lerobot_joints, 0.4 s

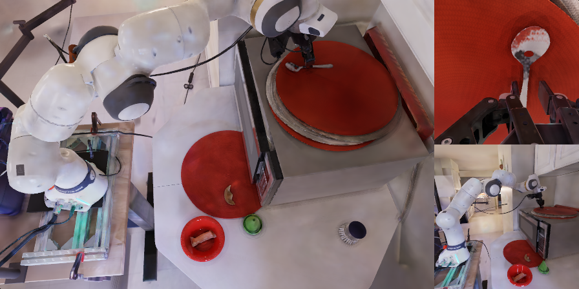R joints 9 43 18 -59 -23 119 30, 796 260 346, 35 0 -94, 0 100 0, 28. Camera 459 -368 1028, 3 46 -89, 100 -8 -1
{"j1.pos": 9.1, "j2.pos": 42.7, "j3.pos": 18.3, "j4.pos": -59.2, "j5.pos": -22.7, "j6.pos": 119.0, "j7.pos": 30.2, "grip.pos": 32}

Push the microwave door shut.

{"j1.pos": -0.1, "j2.pos": 20.8, "j3.pos": 20.7, "j4.pos": -90.6, "j5.pos": -16.9, "j6.pos": 128.8, "j7.pos": 26.9, "grip.pos": 32}
